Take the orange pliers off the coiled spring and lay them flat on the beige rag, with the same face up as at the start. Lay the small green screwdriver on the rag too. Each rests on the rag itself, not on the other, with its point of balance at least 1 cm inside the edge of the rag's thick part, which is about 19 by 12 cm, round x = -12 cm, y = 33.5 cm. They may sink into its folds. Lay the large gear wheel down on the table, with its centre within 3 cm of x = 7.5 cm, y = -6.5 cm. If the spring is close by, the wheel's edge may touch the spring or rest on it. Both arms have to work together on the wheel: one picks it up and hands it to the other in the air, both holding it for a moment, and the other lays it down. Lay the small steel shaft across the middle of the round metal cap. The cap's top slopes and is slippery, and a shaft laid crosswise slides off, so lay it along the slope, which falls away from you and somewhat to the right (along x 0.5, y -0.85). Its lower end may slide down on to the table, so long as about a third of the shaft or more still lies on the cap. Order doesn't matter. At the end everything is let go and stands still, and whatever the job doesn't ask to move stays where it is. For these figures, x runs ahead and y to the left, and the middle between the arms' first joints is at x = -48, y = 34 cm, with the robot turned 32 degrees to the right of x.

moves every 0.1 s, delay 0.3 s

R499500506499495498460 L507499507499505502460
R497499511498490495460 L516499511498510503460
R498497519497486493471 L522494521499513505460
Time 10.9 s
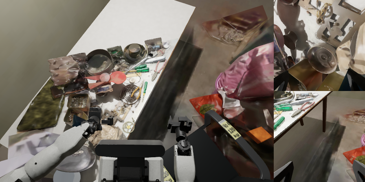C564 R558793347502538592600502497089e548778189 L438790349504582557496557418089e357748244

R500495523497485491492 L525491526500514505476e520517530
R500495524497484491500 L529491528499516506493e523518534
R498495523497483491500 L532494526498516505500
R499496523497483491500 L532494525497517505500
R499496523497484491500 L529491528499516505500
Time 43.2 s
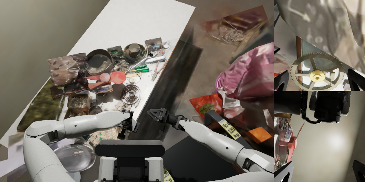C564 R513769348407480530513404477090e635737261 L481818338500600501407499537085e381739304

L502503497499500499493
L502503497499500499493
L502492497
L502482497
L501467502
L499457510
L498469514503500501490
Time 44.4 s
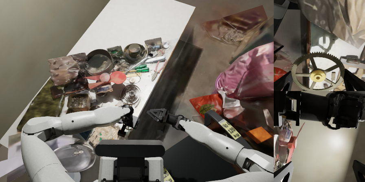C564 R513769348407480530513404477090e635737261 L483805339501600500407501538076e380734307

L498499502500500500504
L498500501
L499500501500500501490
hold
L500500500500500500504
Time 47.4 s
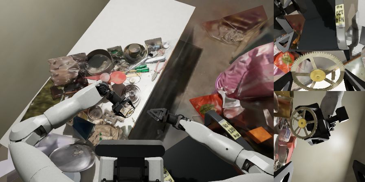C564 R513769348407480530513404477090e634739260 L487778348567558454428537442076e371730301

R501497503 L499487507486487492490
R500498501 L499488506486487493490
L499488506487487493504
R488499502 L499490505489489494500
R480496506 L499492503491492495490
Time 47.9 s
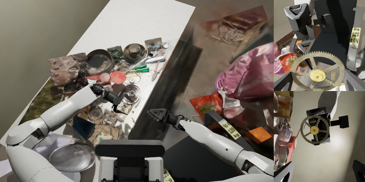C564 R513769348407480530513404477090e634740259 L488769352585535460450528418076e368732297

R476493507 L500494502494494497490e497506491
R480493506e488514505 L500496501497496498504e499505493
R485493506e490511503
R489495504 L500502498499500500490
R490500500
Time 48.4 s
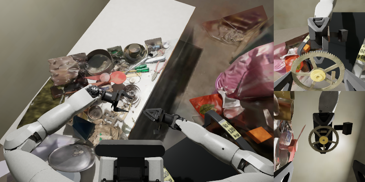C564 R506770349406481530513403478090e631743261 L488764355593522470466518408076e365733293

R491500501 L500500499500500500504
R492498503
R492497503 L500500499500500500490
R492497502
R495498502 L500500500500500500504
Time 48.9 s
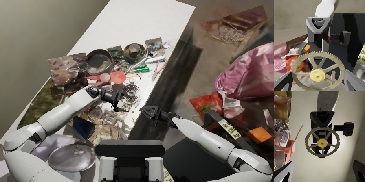C564 R501767351407480530513403478090e628747263 L488764355593521471467517407076e365734292

R498498502
L500500500500500500490
hold
L500500500500500500504
R490497504
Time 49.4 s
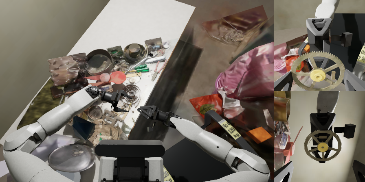C564 R499767351407480530514403478090e626748264 L488764355593521471467517407076e365734292

R482495506 L500500500500500500490
R478493505
R481493504 L500500500500500500504
R486496503
R490497504 L500500500500500500490
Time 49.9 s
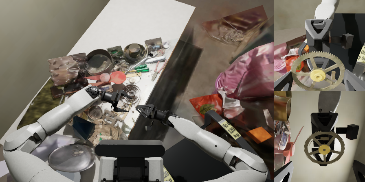C564 R495766353406481530513403478090e624750266 L488764355593521471467517407076e365734292

R492498504
R492498503 L500500500500500500504
R492498502
R492498502 L500500500500500500490
R493498503
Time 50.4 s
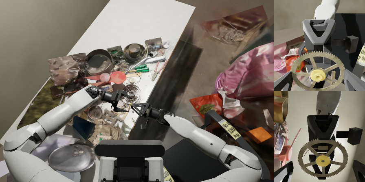C564 R489764355407480530513403477090e620752269 L488764355593521471467517407076e365734292

R496499502500500500479 L500500500500500500504
R498500501500500500479
R500500501500500500490 L500500500500500500490
R500500501500500500492
R500500500500500500492 L500500500500500500504
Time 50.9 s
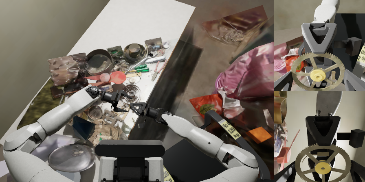C564 R486764355406480529513403477078e618754270 L488764355593521471467517407076e365734292

R500500500500500500492
L500500500500500500490
hold
L500500500500500500504
hold
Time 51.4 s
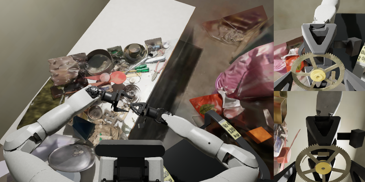C564 R486764355406480529513403477078e618753270 L488764355593521471467517407076e365734292

L500500500500500500515
L500500500500500500515
L500500500500500500511
hold
hold
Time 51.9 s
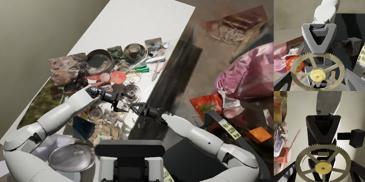C564 R486764355406480530513403477078e618753270 L488764355593521471467517407079e365734292

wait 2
L486497504
L471493507
L469494508
R502502503498501498490 L467491505
R503505506497502496490 L468486496
R503504507496502495490 L467483491
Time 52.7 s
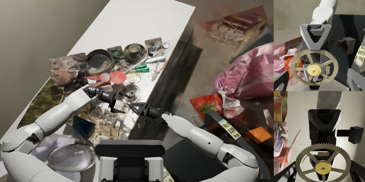C564 R486764355406481530513403478077e618753270 L483763355593521470466516407089e363732290

R505505509495503494490 L466483490
R506506511493504492490 L467483488
R507507512493504491490 L467482486
R505502507497502495490 L479489492
R506503511495503494490 L479490492e490492484
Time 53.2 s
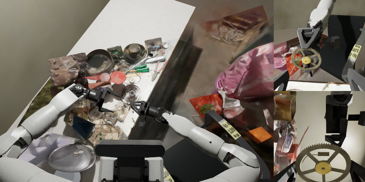C564 R487767358406490533505401484077e619752271 L469757354593521471467516407089e355725284

R508509515491505490490 L476487488e488489481
R507506512493504491490 L480491488
R508504514493504491490 L486499495
R508510516490505488490 L496500500
R510512520489506486490
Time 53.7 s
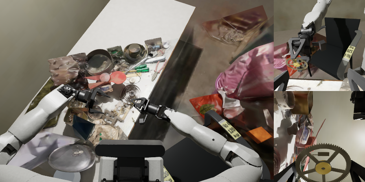C564 R489773363409510540489401498077e621750272 L458748349593520471467517407089e348719275

R510510520489506486490
R508510521489506486490
R507510520489506487490e489501516
R506510520489506487490e486502517
R505510520489506487490
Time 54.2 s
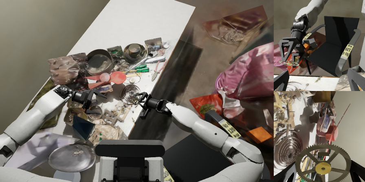C564 R496780372420540544466408521077e621746277 L453748348593522471468516407089e346716273

R505513519488506486490
R505509521489506486490
R505508522489506487490
R505509522489506487490
R505511521489506486490
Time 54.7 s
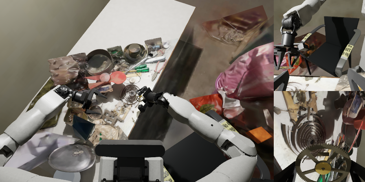C564 R501788381439569540448427545077e615746287 L454748348593522471468516407089e346716273

R505511520489506486490
R504510521489506487490
R504509521489506487490
R505510521488506486490
R504511521488506486490
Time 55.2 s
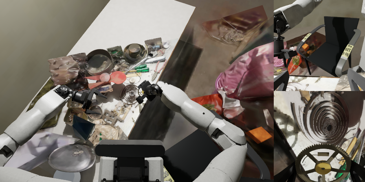C564 R507795390463589528439454564077e605744300 L454748348593522471468516407089e346716273

R503513522489506486490
R503516522489506486490
R501522520491505489490
R499528519493503492490
R499523512495502495490
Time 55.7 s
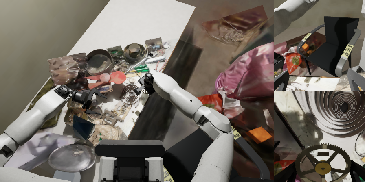C564 R512802400490599509439487578077e589740313 L454748348593521471468516407089e346716273

R498521506497501497490
R497521503
R500521502
R499518499
R499511497500499500514
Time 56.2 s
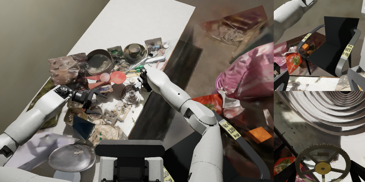C564 R513812407501600500443500582077e575740320 L454748348593521471468516407089e346716273

R498505498500499500514
R499502499500499500511
R499502498
R499501498
R499501499
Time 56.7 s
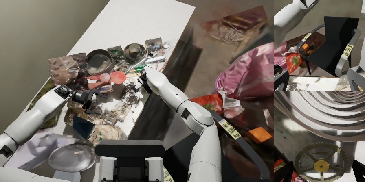C564 R513818408501600501443500582089e572741320 L454748348593521471468516407089e346716273

R500501499
R500490499
R500479499
R499469498
R503467498
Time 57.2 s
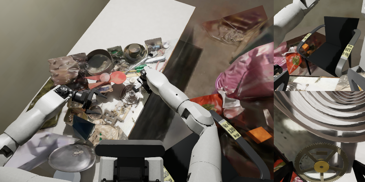C564 R512818407501600500443500582090e572741320 L454748348593521471468516407089e346716273

R504472500
R504478499
R502483497
R502484496
R502487497
